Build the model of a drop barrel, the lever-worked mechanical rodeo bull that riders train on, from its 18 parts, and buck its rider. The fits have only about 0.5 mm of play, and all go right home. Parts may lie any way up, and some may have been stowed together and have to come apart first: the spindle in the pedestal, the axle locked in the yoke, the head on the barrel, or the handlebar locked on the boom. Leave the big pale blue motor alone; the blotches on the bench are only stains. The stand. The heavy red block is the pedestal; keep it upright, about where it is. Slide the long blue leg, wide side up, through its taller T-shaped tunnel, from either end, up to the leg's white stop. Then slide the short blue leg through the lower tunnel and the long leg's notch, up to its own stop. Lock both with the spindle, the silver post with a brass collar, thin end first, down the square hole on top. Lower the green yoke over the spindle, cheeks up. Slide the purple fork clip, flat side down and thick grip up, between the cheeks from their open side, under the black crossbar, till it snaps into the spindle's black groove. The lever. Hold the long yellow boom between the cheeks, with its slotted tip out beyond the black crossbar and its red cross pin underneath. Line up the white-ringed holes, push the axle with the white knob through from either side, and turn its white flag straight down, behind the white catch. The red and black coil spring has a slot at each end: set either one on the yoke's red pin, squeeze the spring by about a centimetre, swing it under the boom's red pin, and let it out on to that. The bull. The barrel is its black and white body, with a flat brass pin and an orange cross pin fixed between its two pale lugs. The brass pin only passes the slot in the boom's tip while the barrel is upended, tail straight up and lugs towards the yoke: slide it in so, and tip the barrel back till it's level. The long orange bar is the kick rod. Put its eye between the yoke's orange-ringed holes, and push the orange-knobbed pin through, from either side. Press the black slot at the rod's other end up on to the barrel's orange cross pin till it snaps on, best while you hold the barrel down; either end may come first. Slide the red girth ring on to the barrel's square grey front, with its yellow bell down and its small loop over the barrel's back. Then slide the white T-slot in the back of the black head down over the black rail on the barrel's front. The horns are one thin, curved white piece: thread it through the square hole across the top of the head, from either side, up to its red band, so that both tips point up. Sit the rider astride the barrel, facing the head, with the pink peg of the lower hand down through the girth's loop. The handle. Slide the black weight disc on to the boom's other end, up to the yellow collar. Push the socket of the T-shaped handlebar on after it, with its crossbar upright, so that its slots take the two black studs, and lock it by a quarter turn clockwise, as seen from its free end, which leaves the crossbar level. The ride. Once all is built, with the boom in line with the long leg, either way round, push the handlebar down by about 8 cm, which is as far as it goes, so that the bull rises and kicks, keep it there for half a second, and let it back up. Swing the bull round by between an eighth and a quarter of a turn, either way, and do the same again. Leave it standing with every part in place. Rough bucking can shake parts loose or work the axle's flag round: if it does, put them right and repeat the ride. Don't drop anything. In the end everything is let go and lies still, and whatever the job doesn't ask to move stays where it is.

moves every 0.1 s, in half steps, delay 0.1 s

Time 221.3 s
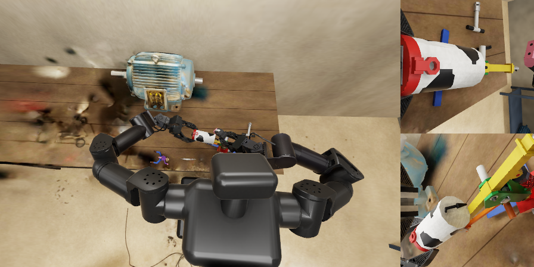C573 R535727316447571548433500426034e643680261 L499756325580557482478499402068e411674275

hold
L502500498500500500527
L502500498500500500527
L500500498500500500525
L498500500500500502512
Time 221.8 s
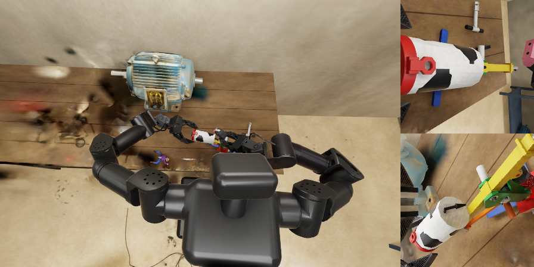C573 R535727316447571548433500426034e643680261 L499755324580557482478499402092e411673275

hold
hold
L496502502
L496502502
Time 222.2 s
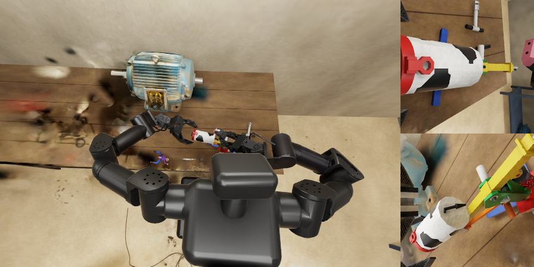C573 R535727316447571548433500426034e643680261 L500755324580557481478499402095e411673275

L490496504
L484492503
L468480509
L455468512
L491430516504516502500
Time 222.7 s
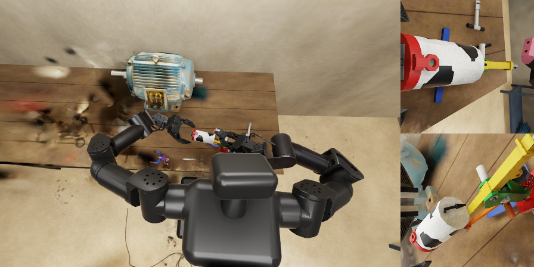C573 R535727316447571548433500426034e643680261 L495753324580557481477498403095e410671275

L531400513504532506500
L573380525510540506460
L587386528512540509460
L591388524512538509466
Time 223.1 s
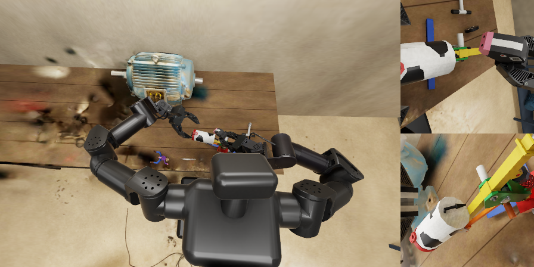C573 R535727316447571548433500426034e643680261 L502736326570562464457497410080e412667282

L587390520514536507484
L573410513512530507500
L564430505510524506500
L542454502506516502500
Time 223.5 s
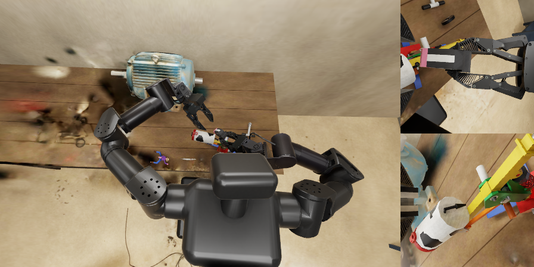C573 R535727316447571548433500426034e643680261 L517717328556569454437499422056e422663295

L528470499504510500500
L510486502e507486512
L504494502e502488506
hold
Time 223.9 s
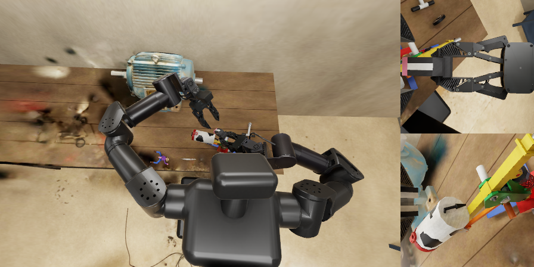C573 R535727316447571548433500426034e643680261 L522712328552570452432500426056e426661299

hold
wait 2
L511516488
L523534475
L525542467
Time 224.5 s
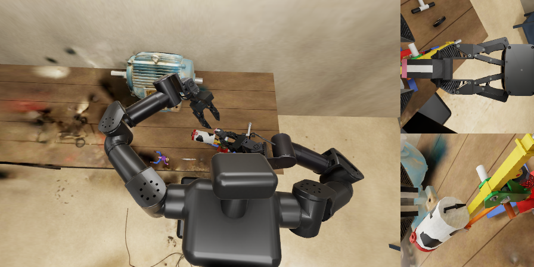C573 R535727316447571548433500426034e643680261 L523714327553570453433501426056e426661300

L525538469
L521532475
L519528477
L515520483
